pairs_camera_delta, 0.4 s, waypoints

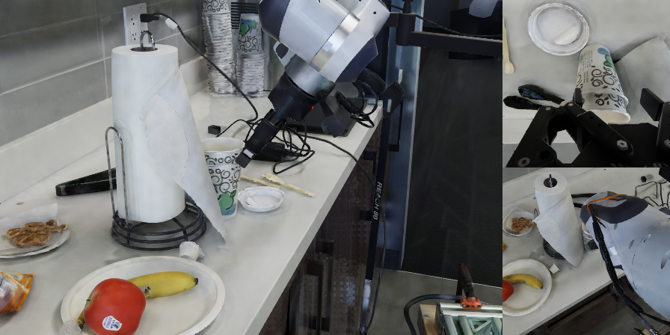R -8 -20 1113, -56 72 41, -25 33 -91, 78. Camera 502, 0 -93 -36

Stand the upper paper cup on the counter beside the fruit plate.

position x=-42 y=-5 z=+20 rotation rx=+0.8 ry=-0.2 rz=-1.1
